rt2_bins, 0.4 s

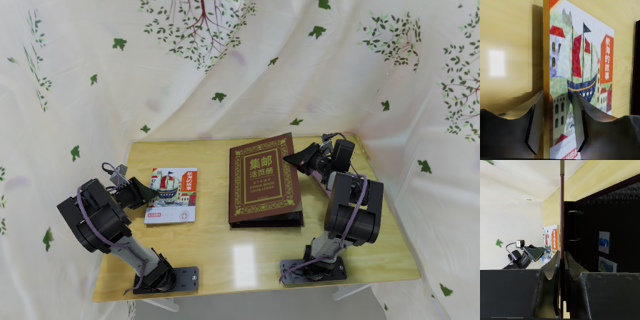R 354 -196 133, 73 62 -29, -4 -38 -92, 4. L 302 311 32, 72 -45 -53, -3 -78 62, 34. Camera -169 -17 908, 56 -1 -83, -6 -100 -3

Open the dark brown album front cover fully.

0 128 128 128 128 128 128 255 128 127 127 128 128 128 163
